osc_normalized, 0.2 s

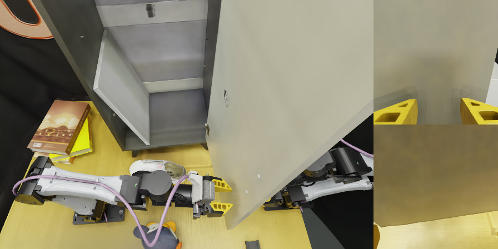R 5 -179 285, 4 88 -47, 100 -4 1, 93. L -57 -77 367, -11 -99 -1, -99 11 0, 33. Camera -194 27 927, 55 -2 -84, -6 -100 -2

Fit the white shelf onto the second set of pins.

[0.000, 0.000, 0.000, 0.000, 0.000, 0.000, -1.00, 0.030, 0.142, -0.021, 0.001, 0.000, 0.045, 0.31]
